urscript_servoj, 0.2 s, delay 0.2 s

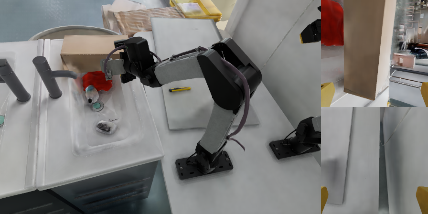R joints -13 77 98 -84 -6 -12, 275 -240 310, 45 1 -89, 1 -100 -1, 94. L joints 33 98 52 20 8 -80, 420 437 150, 82 37 -43, 43 8 90, 94. Camera -171 467 663, 55 -22 -81, -22 -97 11
servoj([-0.2245, 1.3507, 1.7103, -1.4740, -0.1086, -0.2013]) # right
rq_move(1) # right
servoj([0.5734, 1.7047, 0.9060, 0.3451, 0.1405, -1.4047]) # left
rq_move(1) # left

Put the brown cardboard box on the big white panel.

rq_move(0) # right
servoj([0.5749, 1.7416, 0.9049, 0.3569, 0.1282, -1.3967]) # left
rq_move(0) # left
